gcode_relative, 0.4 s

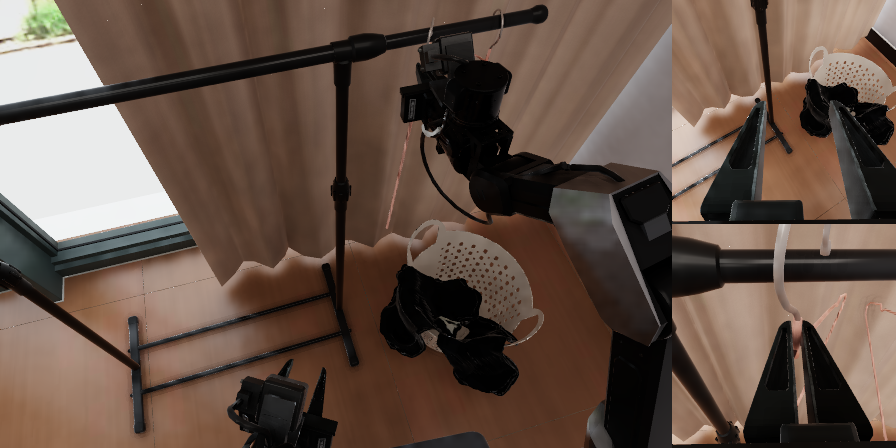R 573 -231 530, 99 2 -14, 2 -100 3, 5. L 202 17 403, 82 -41 -39, -45 -89 1, 38. Camera 75 3 1001, 49 -10 -87, -20 -98 0

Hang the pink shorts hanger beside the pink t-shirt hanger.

T1 G91 G1 X6.7 Y-3.7 Z0.5 A0.0 B0.0 C0.0 S0.0
T2 G91 G1 X0.5 Y0.6 Z0.1 A0.0 B0.0 C0.1 S38.5
